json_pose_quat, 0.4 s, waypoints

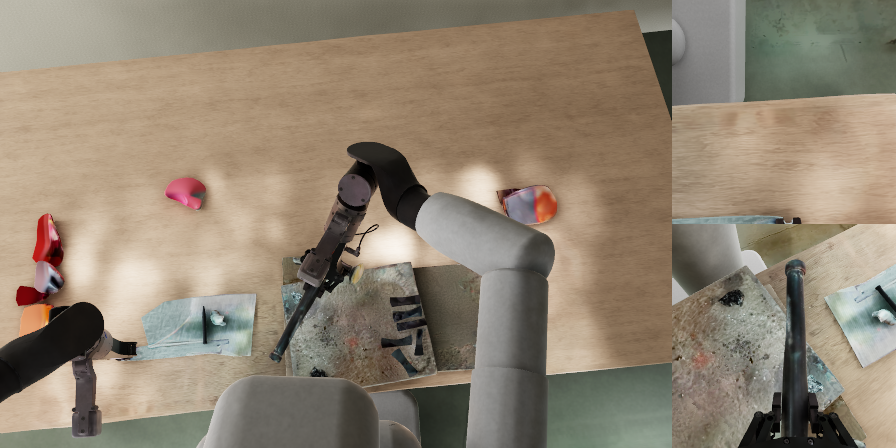R 356 4 94, -51 36 -79, 49 87 8, 24. L 248 390 16, 0 1 -100, -6 100 1, 9. Camera 55 -48 1239, 35 1 -94, -3 -100 -2
{"right": {"position": [0.356, 0.004, 0.094], "rotation": [0.305, -0.225, -0.918, -0.120], "gripper": 0.024}, "left": {"position": [0.248, 0.390, 0.016], "rotation": [0.001, 0.030, -1.000, -0.005], "gripper": 0.009}}

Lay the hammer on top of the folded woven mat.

{"right": {"position": [0.375, 0.029, 0.104], "rotation": [0.304, -0.281, -0.900, -0.139], "gripper": 0.000}, "left": {"position": [0.249, 0.370, 0.075], "rotation": [-0.006, 0.036, -0.999, -0.029], "gripper": 0.000}}
